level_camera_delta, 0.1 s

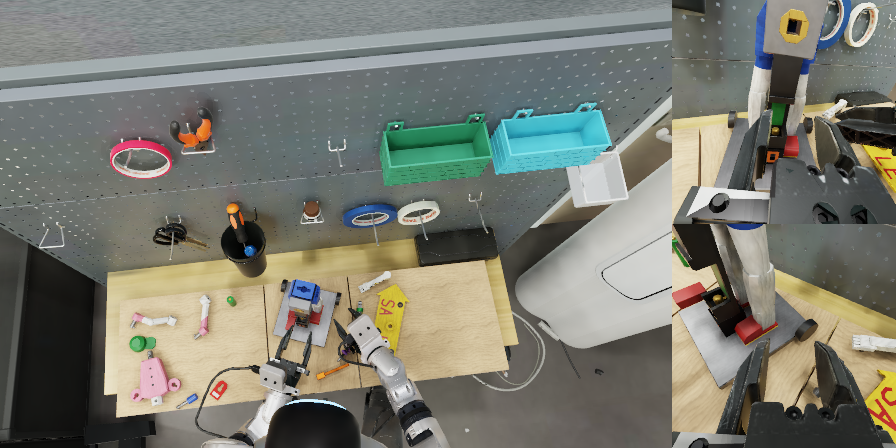R 27 1154 220, -54 42 73, 81 2 59, 37. L -67 1115 179, 30 -1 95, 95 1 -30, 37. Camera 1257, 1 93 36, 100 -1 0

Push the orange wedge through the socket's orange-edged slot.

R500500500500500500501 L502517472489523510501
